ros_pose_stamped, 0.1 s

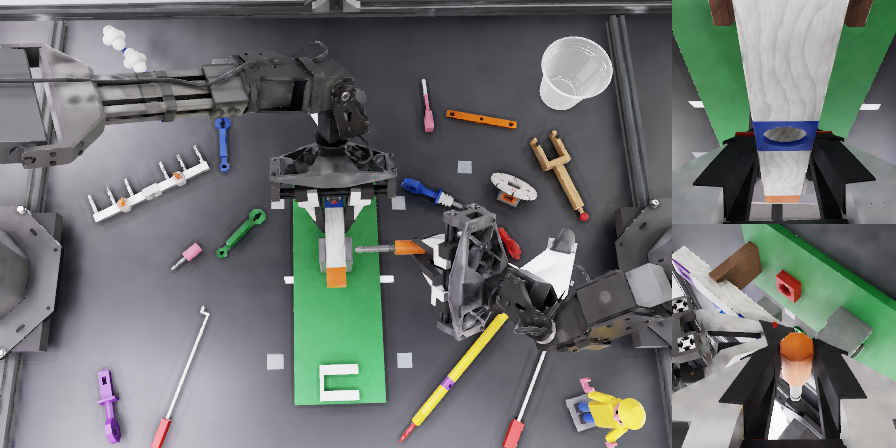R 20 -99 98, 58 52 -63, -73 -1 -68, 16. L 62 2 65, -49 0 -87, 3 -100 -1, 24. Camera -156 -7 800, 29 1 -96, -1 -100 -1
right_pose: {position: {x: 0.0199, y: -0.0990, z: 0.0977}, orientation: {x: -0.706, y: 0.561, z: -0.070, w: 0.426}}
right_gripper: {position: 0.0157}
left_pose: {position: {x: 0.0619, y: 0.0023, z: 0.0646}, orientation: {x: -0.967, y: -0.015, z: 0.256, w: 0.003}}
left_gripper: {position: 0.0239}

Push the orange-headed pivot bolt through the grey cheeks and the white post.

right_pose: {position: {x: 0.0233, y: -0.1087, z: 0.0794}, orientation: {x: -0.708, y: 0.558, z: -0.096, w: 0.423}}
right_gripper: {position: 0.0000}
left_pose: {position: {x: 0.0619, y: 0.0023, z: 0.0646}, orientation: {x: -0.966, y: -0.015, z: 0.256, w: 0.004}}
left_gripper: {position: 0.0000}
